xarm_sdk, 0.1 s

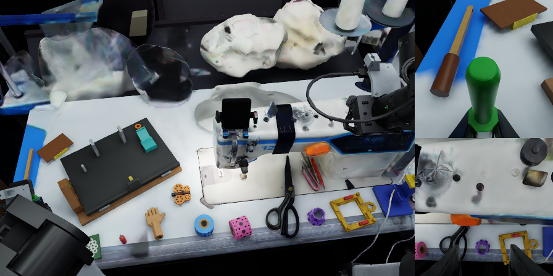R 275 -238 294, 44 8 -89, 0 -100 -9, 40. L 322 493 29, 85 14 -51, 17 -99 1, 16. Camera -95 109 820, 58 -7 -81, -13 -99 0
right.set_servo_cartesian([274.6, -238.1, 294.0, -174.2, -26.2, -2.6])
right.set_gripper_position(347)
left.set_servo_cartesian([321.9, 492.9, 29.4, 179.0, -59.4, 10.7])
left.set_gripper_position(143)

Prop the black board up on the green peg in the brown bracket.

right.set_servo_cartesian([264.1, -189.5, 300.7, -159.5, -24.6, -8.9])
right.set_gripper_position(325)
left.set_servo_cartesian([316.3, 484.4, 70.2, 182.2, -59.3, 6.7])
left.set_gripper_position(3)
